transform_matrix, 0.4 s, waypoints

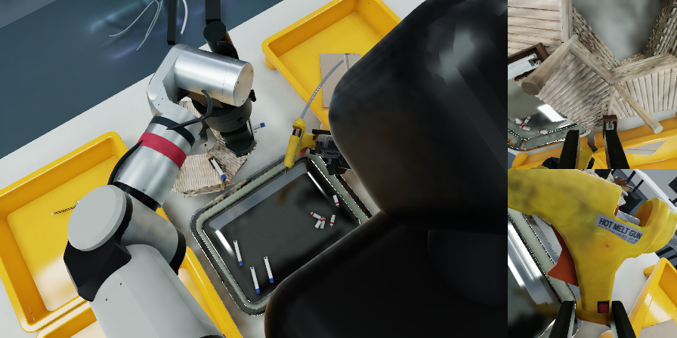R 302 -155 86, 74 40 -54, 66 -60 46, 29. L 382 -20 139, -7 -19 -98, 93 -37 0, 20. Camera 89 156 891, 28 -19 -94, -57 -82 0
right matrix: 0.138 0.658 0.740 0.302 0.693 -0.598 0.402 -0.155 0.707 0.458 -0.539 0.086; gripper: 0.029
left matrix: 0.360 0.930 -0.071 0.382 0.912 -0.367 -0.186 -0.020 -0.199 0.002 -0.980 0.139; gripper: 0.020

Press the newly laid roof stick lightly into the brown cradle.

right matrix: 0.138 0.658 0.740 0.302 0.693 -0.598 0.402 -0.155 0.707 0.458 -0.539 0.085; gripper: 0.000
left matrix: 0.359 0.931 -0.069 0.383 0.911 -0.366 -0.189 -0.021 -0.201 0.005 -0.980 0.149
